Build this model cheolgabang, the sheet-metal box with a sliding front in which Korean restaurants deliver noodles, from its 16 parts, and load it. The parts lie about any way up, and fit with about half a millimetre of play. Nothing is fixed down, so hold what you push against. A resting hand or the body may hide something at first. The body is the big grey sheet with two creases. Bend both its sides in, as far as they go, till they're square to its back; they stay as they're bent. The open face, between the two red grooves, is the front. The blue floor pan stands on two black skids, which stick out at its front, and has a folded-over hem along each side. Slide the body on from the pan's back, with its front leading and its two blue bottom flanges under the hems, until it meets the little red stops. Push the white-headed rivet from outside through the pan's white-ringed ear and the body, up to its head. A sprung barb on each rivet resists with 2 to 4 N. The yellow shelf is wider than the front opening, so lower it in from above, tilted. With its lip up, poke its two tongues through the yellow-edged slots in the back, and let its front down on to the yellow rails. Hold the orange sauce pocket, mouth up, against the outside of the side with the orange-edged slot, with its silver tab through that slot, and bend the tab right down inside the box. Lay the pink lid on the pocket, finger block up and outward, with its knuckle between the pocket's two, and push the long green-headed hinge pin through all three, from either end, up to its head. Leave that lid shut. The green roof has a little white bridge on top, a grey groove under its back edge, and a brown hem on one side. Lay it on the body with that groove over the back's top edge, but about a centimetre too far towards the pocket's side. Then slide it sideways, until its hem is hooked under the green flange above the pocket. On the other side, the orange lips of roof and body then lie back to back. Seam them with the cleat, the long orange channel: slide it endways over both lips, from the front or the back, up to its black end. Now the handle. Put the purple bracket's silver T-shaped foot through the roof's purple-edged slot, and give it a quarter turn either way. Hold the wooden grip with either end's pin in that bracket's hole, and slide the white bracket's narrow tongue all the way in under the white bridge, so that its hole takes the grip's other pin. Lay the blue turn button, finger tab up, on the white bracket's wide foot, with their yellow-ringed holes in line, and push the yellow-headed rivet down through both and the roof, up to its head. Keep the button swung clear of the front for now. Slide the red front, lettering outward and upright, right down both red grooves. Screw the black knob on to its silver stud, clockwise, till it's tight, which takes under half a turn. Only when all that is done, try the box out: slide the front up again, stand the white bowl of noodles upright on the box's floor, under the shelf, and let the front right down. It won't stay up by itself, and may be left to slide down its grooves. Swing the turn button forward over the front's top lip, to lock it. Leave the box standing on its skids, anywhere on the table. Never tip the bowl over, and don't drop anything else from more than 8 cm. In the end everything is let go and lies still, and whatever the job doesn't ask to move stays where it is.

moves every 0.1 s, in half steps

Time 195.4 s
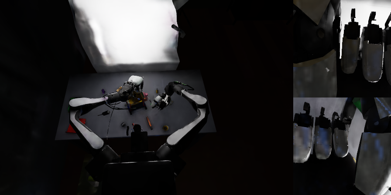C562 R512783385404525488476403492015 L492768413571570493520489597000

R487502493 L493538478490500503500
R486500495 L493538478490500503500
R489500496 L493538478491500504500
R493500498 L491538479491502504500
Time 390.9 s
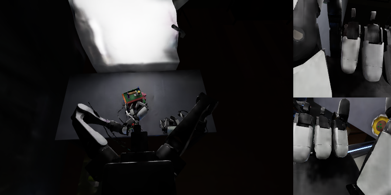C562 R536777355468573560591506541061 L481774385477569568592493539020

R500528470509506498500
R500528470506506498500
R498524474504504499500
R498520481504504499500
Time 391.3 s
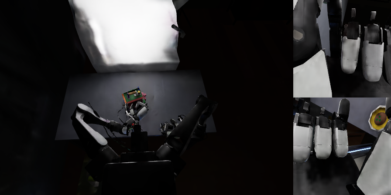C562 R536780350470570565592502539061 L481774385477569568592493539020

R499516486
R500514487503504500500
R500512490504504499500
R500512490
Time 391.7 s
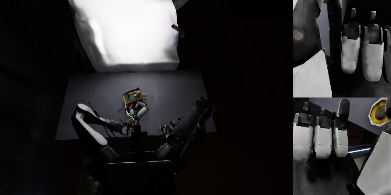C562 R535782347472568568592500538062 L481774385477569568592493539020

R500512490502504499500
R501508494
R500506497
hold
